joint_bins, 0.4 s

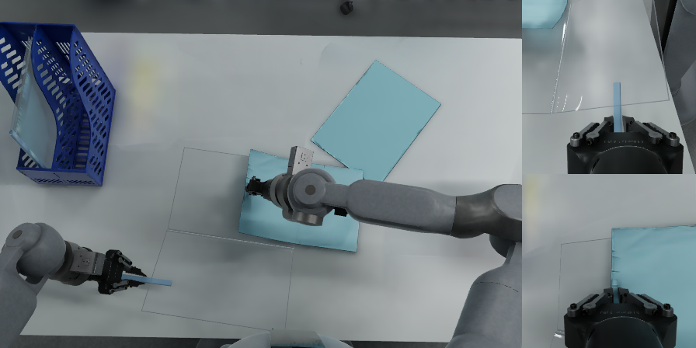R joints 0 63 -67 104 144 2 51, 423 85 66, 26 42 -87, -9 -88 -46, 9. L joints 137 -20 -70 -117 -8 -1 66, 204 317 66, -5 -48 -88, -99 10 0, 15. Camera 94 48 1249, 30 1 -96, 3 -100 0

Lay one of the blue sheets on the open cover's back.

105 139 141 114 114 128 100 0 128 128 128 128 128 128 128 0
